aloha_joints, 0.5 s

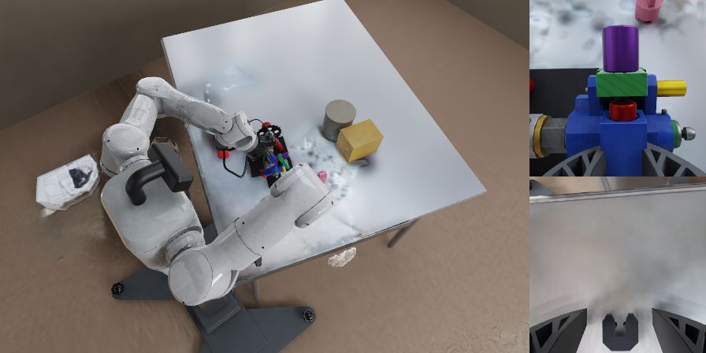R joints 31 -84 -73 -129 29 -2 14, 177 -110 15, -24 9 -97, 37 93 -1, 45. L joints -153 39 162 -124 -133 42 73, 410 91 139, 42 -17 -89, -39 -92 -1, 25. Camera -6 -449 1199, 30 41 -86, 81 -59 0
[-2.674, 0.675, 2.820, -2.162, -2.323, 0.729, 1.279, 0.28, 0.546, -1.467, -1.270, -2.250, 0.502, -0.032, 0.246, 0.50]

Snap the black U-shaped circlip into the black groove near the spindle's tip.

[-2.674, 0.675, 2.820, -2.162, -2.323, 0.729, 1.279, 0.00, 0.540, -1.467, -1.273, -2.250, 0.496, -0.026, 0.239, 0.50]
